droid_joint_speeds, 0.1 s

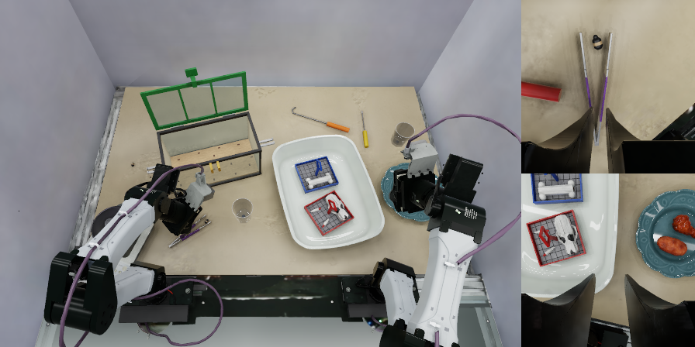R joints -22 45 56 -61 -25 -26, 198 -322 221, 70 16 -70, 23 -97 0, 31. L joints -13 67 34 -43 19 32, 171 230 44, 15 -36 -92, -74 -66 14, 12. Camera -150 22 976, 47 0 -88, -1 -100 0

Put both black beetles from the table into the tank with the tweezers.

[0.00, 0.00, 0.00, 0.00, 0.00, 0.00, 0.64, 0.07, -0.26, -0.32, 0.21, 0.18, 0.19, 0.86]
